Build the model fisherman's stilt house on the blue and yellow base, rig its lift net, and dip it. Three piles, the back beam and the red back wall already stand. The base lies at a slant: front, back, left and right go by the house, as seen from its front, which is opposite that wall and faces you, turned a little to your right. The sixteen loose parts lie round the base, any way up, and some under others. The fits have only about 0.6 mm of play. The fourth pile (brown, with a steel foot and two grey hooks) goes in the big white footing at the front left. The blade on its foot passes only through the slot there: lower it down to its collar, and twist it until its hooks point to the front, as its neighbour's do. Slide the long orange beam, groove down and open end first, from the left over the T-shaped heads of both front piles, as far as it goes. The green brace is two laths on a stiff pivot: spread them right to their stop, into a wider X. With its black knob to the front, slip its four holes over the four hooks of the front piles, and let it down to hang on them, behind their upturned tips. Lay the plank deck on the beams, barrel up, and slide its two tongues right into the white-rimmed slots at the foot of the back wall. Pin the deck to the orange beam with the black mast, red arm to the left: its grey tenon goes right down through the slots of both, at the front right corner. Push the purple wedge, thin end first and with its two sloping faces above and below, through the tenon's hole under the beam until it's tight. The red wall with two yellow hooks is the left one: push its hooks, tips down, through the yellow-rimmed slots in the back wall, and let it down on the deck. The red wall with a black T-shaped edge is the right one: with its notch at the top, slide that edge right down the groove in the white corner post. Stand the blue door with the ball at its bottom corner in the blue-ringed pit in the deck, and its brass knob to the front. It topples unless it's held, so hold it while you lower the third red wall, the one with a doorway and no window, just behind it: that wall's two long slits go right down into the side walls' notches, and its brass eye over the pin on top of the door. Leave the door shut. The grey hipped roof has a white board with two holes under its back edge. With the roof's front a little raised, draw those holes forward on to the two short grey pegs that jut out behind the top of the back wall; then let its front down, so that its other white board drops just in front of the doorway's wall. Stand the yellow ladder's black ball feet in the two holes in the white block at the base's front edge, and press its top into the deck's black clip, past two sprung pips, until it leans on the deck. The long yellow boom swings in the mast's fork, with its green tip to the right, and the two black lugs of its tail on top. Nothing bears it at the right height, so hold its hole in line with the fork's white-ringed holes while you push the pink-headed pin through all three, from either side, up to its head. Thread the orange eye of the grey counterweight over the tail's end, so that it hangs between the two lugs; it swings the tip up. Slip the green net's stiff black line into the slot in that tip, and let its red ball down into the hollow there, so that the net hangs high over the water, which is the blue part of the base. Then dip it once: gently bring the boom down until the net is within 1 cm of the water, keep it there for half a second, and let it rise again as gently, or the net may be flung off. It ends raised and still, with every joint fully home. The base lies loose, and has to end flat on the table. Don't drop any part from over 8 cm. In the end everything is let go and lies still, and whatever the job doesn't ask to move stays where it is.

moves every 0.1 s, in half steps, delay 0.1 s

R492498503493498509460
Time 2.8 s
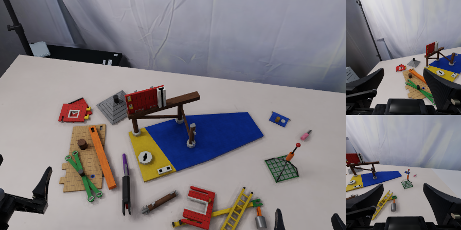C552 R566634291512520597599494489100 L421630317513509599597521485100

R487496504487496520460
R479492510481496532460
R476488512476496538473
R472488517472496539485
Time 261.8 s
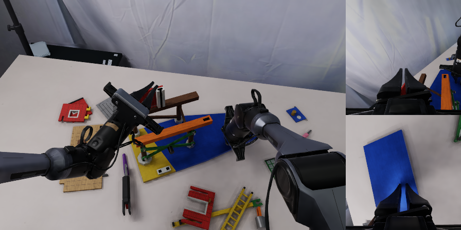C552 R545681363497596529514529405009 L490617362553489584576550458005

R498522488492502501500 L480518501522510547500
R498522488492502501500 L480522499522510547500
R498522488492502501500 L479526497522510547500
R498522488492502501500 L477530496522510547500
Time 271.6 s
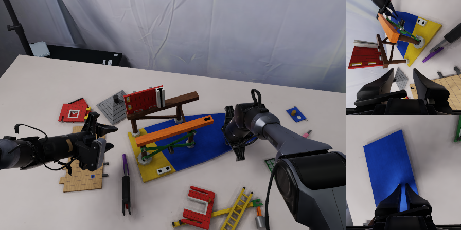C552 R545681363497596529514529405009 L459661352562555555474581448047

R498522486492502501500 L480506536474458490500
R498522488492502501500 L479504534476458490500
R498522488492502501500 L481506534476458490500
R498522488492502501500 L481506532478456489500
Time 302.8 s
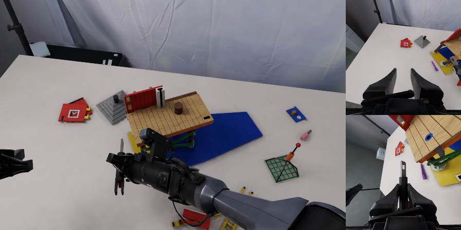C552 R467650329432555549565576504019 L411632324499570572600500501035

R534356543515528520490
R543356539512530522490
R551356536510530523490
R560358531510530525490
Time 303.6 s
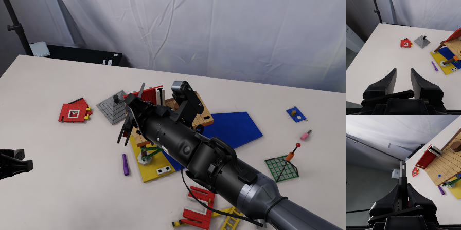C552 R480607338440532573545589498019 L411632324499570572600500501035

R595378513497534531490
R602388505493536532490
R606396501489536532490
R601416497487532531490
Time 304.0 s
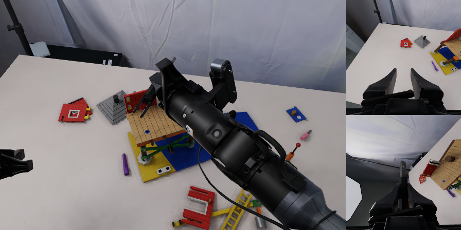C552 R493591340449525582531595490019 L411632324499570572600500501035

R596430494485528529490
R572450494486520523490
R566464493482518523490
R568470493478520526490
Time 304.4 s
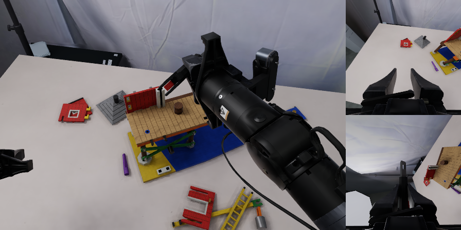C552 R509580339459526588512597477019 L411632324499570572600500501035

R568482495472520529490
R562492496468518530490
R549506500464512528490
R537516502462508529490
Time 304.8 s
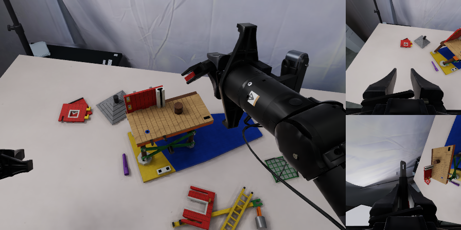C552 R518579339464533588497593464019 L411632324499570572600500501035

R524526508462504527490
R515540516460502527490
R508548521460500527490
R504550526460498527490
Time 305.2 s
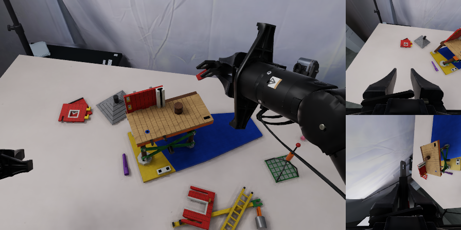C552 R523584340461546580479580444019 L411632324499570572600500501035

R499552531460496527490
R497552533462494529490
R496556535463494531490
R496556537463494531490
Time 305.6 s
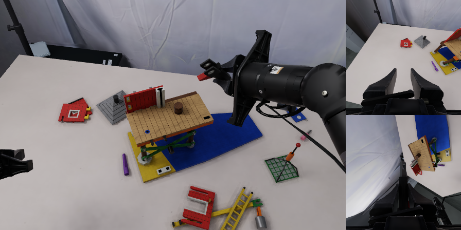C552 R523594345452556568470562427019 L411632324499570572600500501035

R496558539463494533490
R499560541465492532490
R499564543467492534490
R499564543467494536490
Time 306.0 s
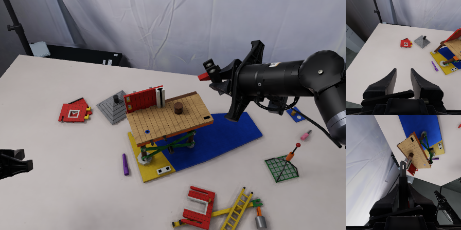C552 R523605352441560554463539416019 L411632324499570572600500501035

R499540529478496526490
R498540527480496526490
R499546531480496528490
R501540528482496525490
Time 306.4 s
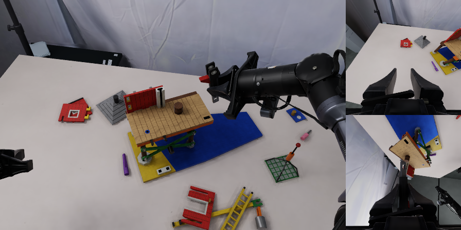C552 R523615358432558545459521411019 L411632324499570572600500501035

R502546524482496523490
R501544520483496521490
R501542518485496521490
R501532516489498518490
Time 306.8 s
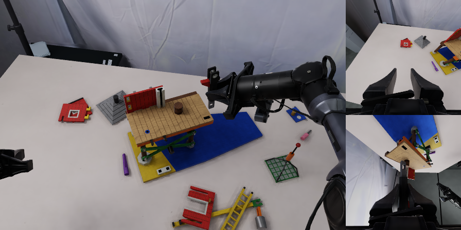C552 R523625362425554539458507409019 L411632324499570572600500501035

R501524508494498513490
R502518502497498509490
R502516498497498507490
R504518497495498505490
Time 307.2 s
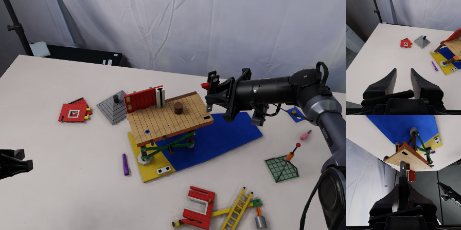C552 R523630364423552537458503409019 L411632324499570572600500501035

R504518497495498505490
R504518497495500505490
R503512495497500505490
R499506496497500507490
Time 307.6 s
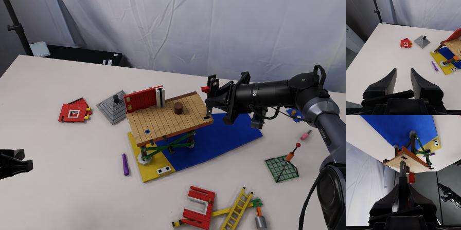C552 R524633363422552536459502409019 L411632324499570572600500501035

hold
R498500500
R498500502
R498502502
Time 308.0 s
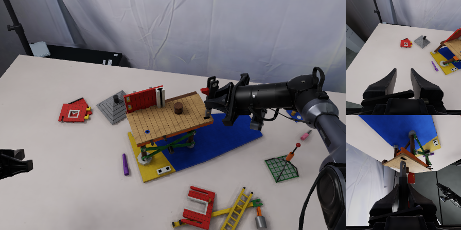C552 R523634363422551536459502409019 L411632324499570572600500501035

hold
hold
hold
R496498501
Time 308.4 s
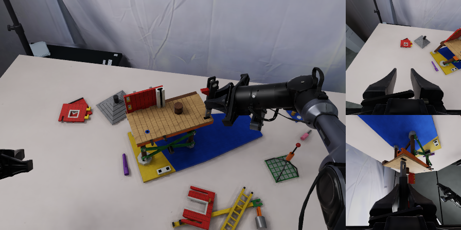C552 R523634363422551536459501409019 L411632324499570572600500501035

R496498501
hold
R498496498
R498496498
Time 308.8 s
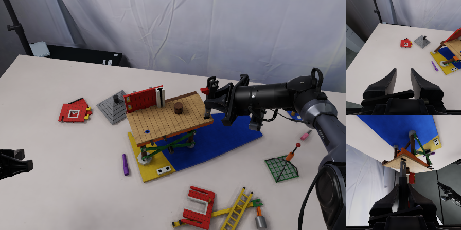C552 R523635364421550536459500409019 L411632324499570572600500501035

R498496498
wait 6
R500500498
R501498496
R501500496
hold
R502502498
R502506498
R502506500
R502508500498502498490
R502514500
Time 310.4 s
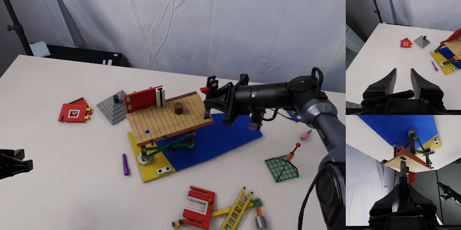C552 R523634364421550536459500409019 L411632324499570572600500501035

R502520500
R502520500
R502524500
R502526500
R502524502
R502518502
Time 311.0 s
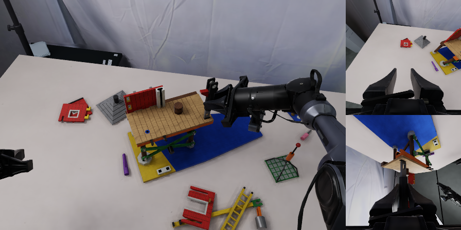C552 R523636363421550535459499409019 L411632324499570572600500501035

R502516500
R502516500
R502516500
R502514500
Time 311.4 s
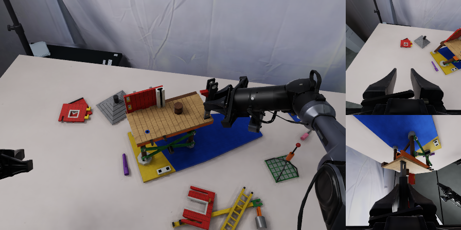C552 R523636364421550536459500409019 L411632324499570572600500501035

R502512500
R502510500
R502510500
R502508500
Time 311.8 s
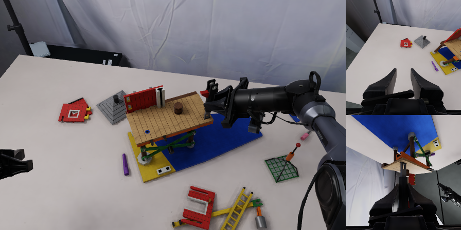C552 R523637364421550536458499409019 L411632324499570572600500501035

hold
R500496500
R500496500
R500496500
R500496500
R500496500
R500496500
R498496500
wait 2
R502498500
R502502502501500496490
R502508500
R502512500
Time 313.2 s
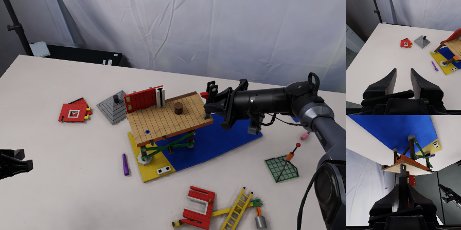C552 R523639363422551536458499409019 L411632324499570572600500501035

R504522499
R504530501500500498490
R502528502
R502528502
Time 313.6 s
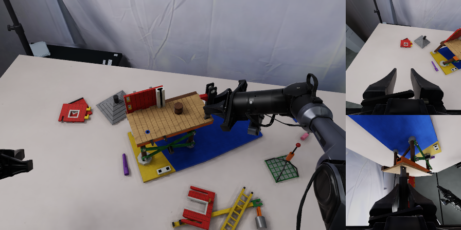C552 R523640363422552535459501409019 L411632324499570572600500501035

R502528502
R504528501498504502490
R504526501
R504526501
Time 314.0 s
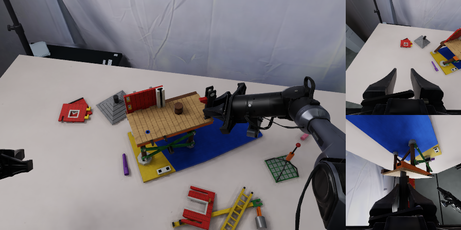C552 R523643363422552535459501409019 L411632324499570572600500501035

R507526503
R506520501
R506514501
R506510501
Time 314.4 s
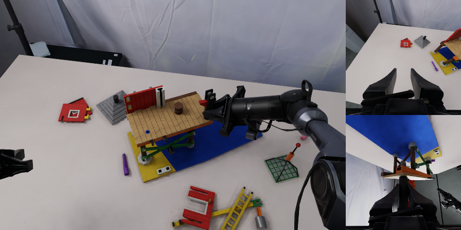C552 R523646363422552535459501409019 L411632324499570572600500501035

R506508501
R506508501
R506508501
R506508501
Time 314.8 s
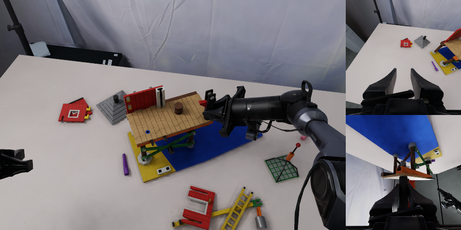C552 R523646363422552535459501409020 L411632324499570572600500501035

R504506501
R504506501
R504506501
R504504501
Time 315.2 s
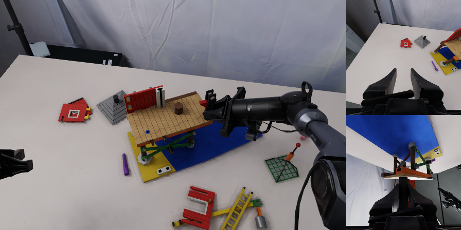C552 R523646363422551536458500409020 L411632324499570572600500501035

R504504501
R504504501
R504504501
R502504502
R502504502
R502504502
R502504502
R502504502
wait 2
R502502500500500500514
R502500500500500498513
R500500500500498498510
R491490495
R504472487 L506504501497508505500
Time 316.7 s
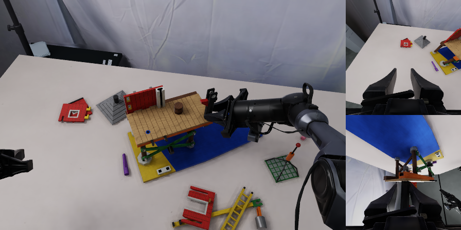C552 R526649364423553537457500410030 L411632324499570572600500501035

R517462481 L510508500495514509500
R527456477 L514508502494518511500
R519462481 L510506500495514509500
R513470478502496500500 L508506501495512509500
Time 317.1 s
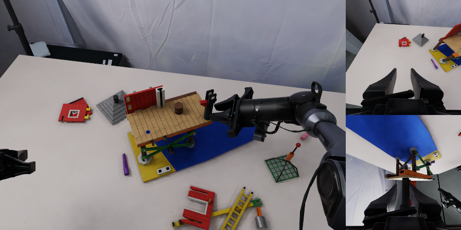C552 R529646363423553536457500410030 L412633324501571570600503495035

R510474476502494498500 L508506501495512509500
R510474476503494495500 L508506501495514509500
R509474478503494495500 L506506501495512509500
R507476479503494495500 L506506499495512509500
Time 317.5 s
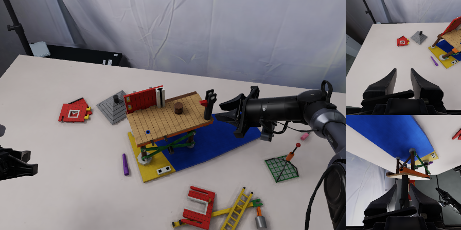C552 R532644361424554536458502409030 L414634325502572569599507489035

R505478479502494498500 L506506499495510507500
R505478481502496498500 L506506499495510507500
R505478481502496498500 L506504499497510507500
R502482486 L504504497497508505500
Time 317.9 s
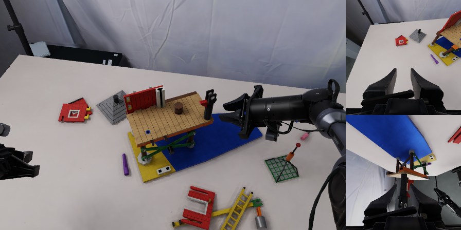C552 R534642359425555536460504408030 L415634325503574568598510484035

R496484487 L502504498
R494486489 L502504498
R494486491
R494486491
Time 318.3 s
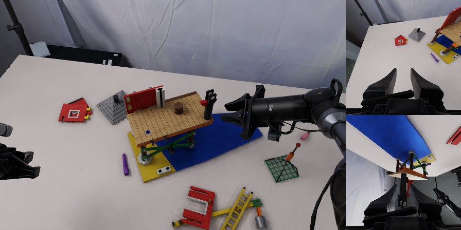C552 R535641359425556536460505408030 L415635325504574567597512481035

R494486491
R495488493
R495494495
R497498496
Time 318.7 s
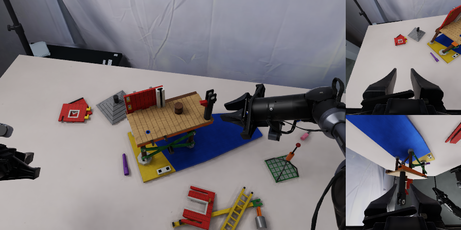C552 R534640358425556535461505408030 L415635325504575567597512481035

hold
hold
hold
R506486489508494487479 L509504503497512509500
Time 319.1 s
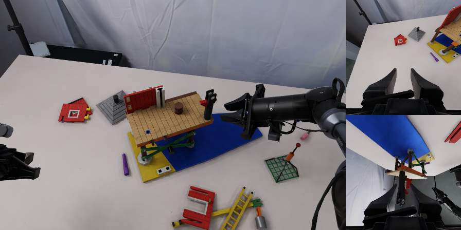C552 R534640357424555535461505408030 L415635325504575567597512481035

R516474475514486473479 L517508505492524515500
R515464469520482464489 L523512506492534524500
R511462470522480462500 L523514506490538528500
R508460476524480462500 L523514504492540528500
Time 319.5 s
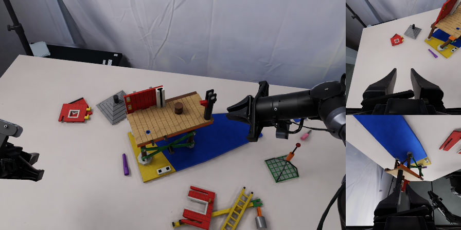C552 R537636353430563534468515406010 L418636326507577563593518468035

R505458483526480461500 L521514507492540528500
R502454488528480463500 L521514507492540528500
R501450492530480463500 L521514507493540530500
R499448496533482464500 L521514507495540529500
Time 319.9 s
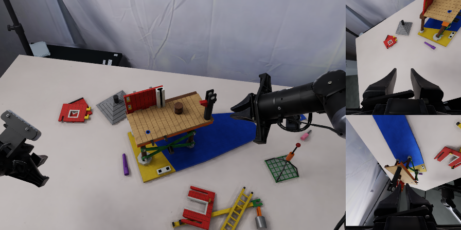C552 R538629349440572535483531407010 L422639327509581558580529447035

R500446500535482464500 L521514507495540529500
R497444505535482464500 L523514506495540529500
R495444509537482464500 L523514506495540529500
R494444511537480465500 L523514506495540529500
